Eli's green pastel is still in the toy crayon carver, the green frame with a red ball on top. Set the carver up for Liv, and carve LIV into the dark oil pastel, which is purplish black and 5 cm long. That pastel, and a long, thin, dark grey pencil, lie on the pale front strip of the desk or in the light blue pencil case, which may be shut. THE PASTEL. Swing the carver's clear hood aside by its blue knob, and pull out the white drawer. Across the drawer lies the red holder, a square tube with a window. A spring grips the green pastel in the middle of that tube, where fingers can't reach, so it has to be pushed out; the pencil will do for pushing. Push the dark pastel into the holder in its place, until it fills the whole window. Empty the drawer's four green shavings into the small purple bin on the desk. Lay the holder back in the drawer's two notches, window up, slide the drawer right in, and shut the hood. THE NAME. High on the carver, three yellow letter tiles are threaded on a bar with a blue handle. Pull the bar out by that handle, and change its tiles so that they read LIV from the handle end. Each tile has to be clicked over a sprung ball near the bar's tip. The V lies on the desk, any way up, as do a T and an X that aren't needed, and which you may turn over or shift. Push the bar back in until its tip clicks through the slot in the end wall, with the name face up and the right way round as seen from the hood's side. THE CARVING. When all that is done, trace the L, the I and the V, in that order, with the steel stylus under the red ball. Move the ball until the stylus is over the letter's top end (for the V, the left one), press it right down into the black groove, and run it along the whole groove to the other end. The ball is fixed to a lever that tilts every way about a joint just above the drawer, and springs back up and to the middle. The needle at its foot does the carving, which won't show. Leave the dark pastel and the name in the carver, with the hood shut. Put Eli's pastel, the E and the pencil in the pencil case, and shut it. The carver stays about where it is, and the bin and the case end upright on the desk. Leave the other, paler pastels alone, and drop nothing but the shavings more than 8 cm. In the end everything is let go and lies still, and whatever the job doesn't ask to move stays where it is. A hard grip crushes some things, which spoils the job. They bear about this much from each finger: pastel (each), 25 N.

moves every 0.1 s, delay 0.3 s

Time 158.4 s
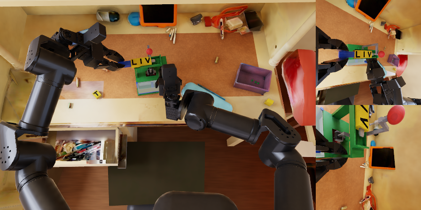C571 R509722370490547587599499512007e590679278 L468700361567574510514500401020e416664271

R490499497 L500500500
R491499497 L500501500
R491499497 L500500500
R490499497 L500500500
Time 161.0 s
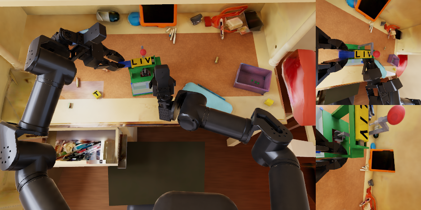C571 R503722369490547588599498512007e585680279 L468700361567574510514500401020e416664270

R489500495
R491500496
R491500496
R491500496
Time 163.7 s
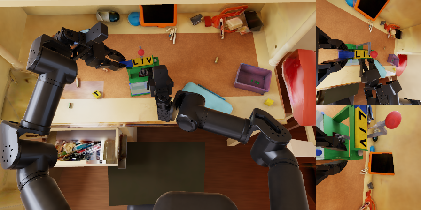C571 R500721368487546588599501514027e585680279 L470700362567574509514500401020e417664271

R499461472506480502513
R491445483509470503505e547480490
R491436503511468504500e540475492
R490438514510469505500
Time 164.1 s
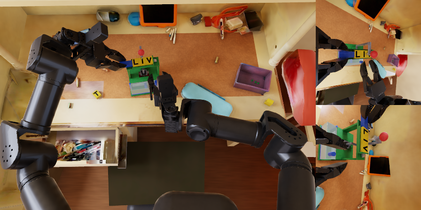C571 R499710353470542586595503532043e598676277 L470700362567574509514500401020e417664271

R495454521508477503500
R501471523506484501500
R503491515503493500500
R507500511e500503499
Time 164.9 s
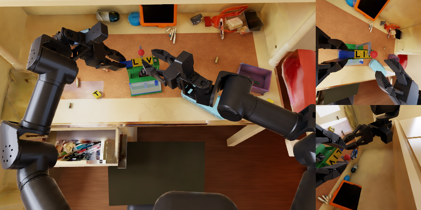C571 R492681358427524564566500575043e610665276 L470700362567574509514500401020e417664271

R503504502
R502503502
R502502501
hold
hold
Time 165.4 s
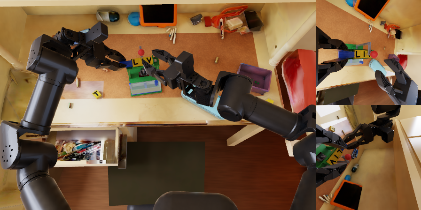C571 R493682359427525564566500575043e610665276 L470700362567574509514500401020e417664271

hold
hold
R494503506 L500499501
R489506512 L499499501
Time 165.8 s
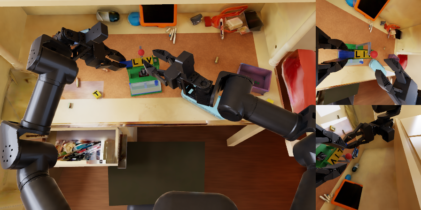C571 R493682359428525564566500575043e610666276 L470700362567574509514500401020e417664271

R485507514
R485505514
R486503513
R487502511
R492500507500499500460
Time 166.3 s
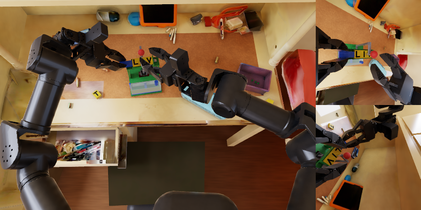C571 R489685363428526564567500575043e605666278 L470700362567574509514500401020e417664271

R497499502500499500460
R500498501500500500465
R499499500500500500478
R499499500500500500478
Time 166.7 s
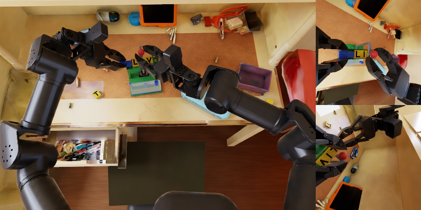C571 R485686366428526564566500575029e600667280 L470700362567574509514500401020e417664271

R499499500500500500478
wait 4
R493501501500500495490
R486503501499500490490
R483503502499500487490
R482504502499500487490
R483504502499500487490
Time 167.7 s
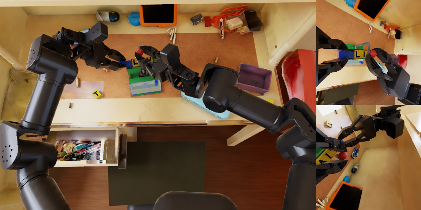C571 R482687367430532564566496575023e597664282 L470700362567574510514500401020e417664271

R485504502499500488490
R491505501499500493490
R497507501500500497490
R499510500500500497490
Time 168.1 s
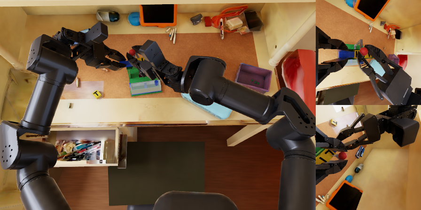C571 R476688367436543564565487575023e589658286 L470700362567574510514500401020e417664271

R497510499500500495490
R498507499500500496490
R500505500
R501505500
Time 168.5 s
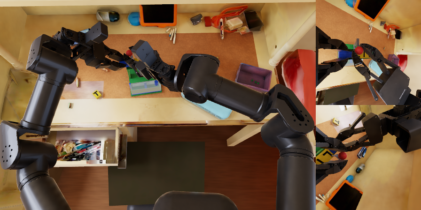C571 R474690367439547564564483575023e585656287 L470700362567574510514500401020e417664271

R501504500
R501503500
R501503500
R501503500
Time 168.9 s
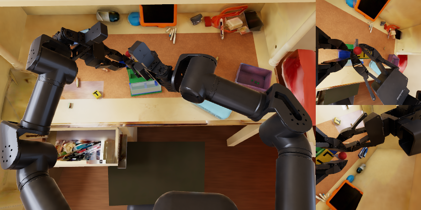C571 R473691367440548564564481575023e583656288 L469700362567574510514500401020e417664271

R501503500
R501503500
R501502500
R502502497502500500490
R502502493504499500490
R502502491505498500490
R502502490506498500490
R501502490506498501490
R501502490506498501490
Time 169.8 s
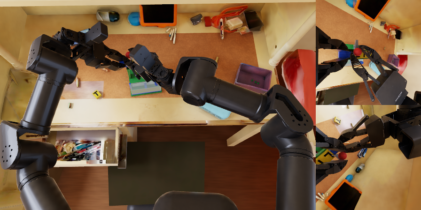C571 R474691366439545565563478574023e585657287 L469700362567574510514500401020e417664271

R501503490505498501490
R501503490505498500490
R501503493
R501503496
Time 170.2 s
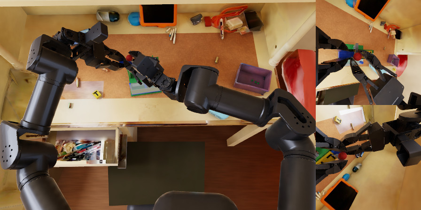C571 R474691363436538567561472574023e589659286 L469700362567574510514500401020e417664271

R503502499499500502490
R506502500498500505490
R509502500497500506490
R509502500497500506490
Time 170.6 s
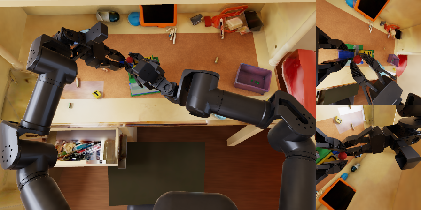C571 R475691361435535568561470573023e591661285 L470700362567574510514500401020e417664271

R508502500498500506490
R508502500498500506490
R505502499498500503490
R502502499
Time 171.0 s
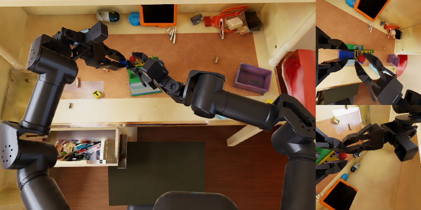C571 R478690362433531567563476574023e595663284 L470700362567574510514500401020e417664271

R501502499
R501502499
R501502498
R500502498
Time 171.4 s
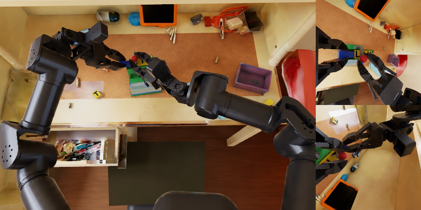C571 R479690362432529567564480574023e596665282 L470700362567574510514500401020e417664271

R500502499
R500502499
R500498499
R499495499
R499492500
R498489500499500501490
R498490500
R498493500
R503494504498500504490
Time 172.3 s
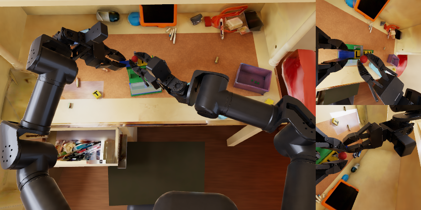C571 R479689362432531566564481574023e597664283 L470700362567573510514500401020e417664271

R507494509494500507490
R511494512492501509490
R512495513492501510490
R512495513492501509490
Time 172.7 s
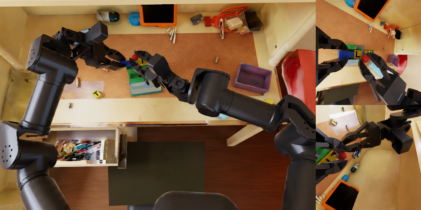C571 R480688363431531565564485575023e597664283 L470700362567573510514500401020e417664271

R511495512493501508490
R506497508496501505490e501507497
R503501504e499508498
R501503502
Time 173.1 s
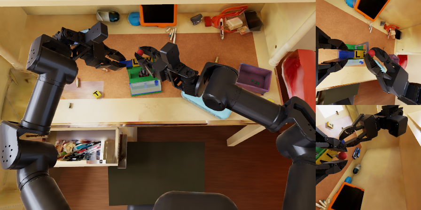C571 R484688367428530562566502575023e599665281 L470700362567573510514500401020e417664271

R501502502
R499502502500500499490
R497503502
R498504501
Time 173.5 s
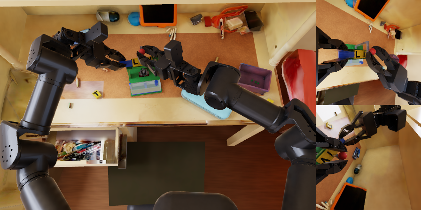C571 R485689368427530562566506575023e599667281 L470700362567574510514500401020e417664271

R500502501
R500502501
R500502501
R500502501
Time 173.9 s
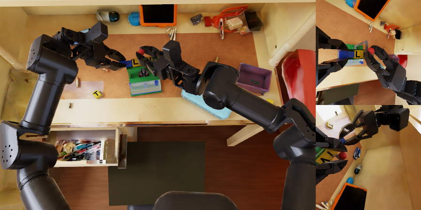C571 R485690369427531561566506575023e598667281 L470700362567574510514500401020e417664271

R501502500
R501502500
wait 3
R501502497503500500490
R501502493505500500490
R502502491506501500490
R502502491507500500490
R502502491507500501490
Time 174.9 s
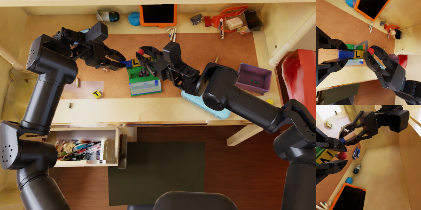C571 R484690368427528562566504575023e599668280 L470700362567574510514500401020e417664271

R502502491506500501490
R502502491506500501490
R502502491506500500490
R501502494
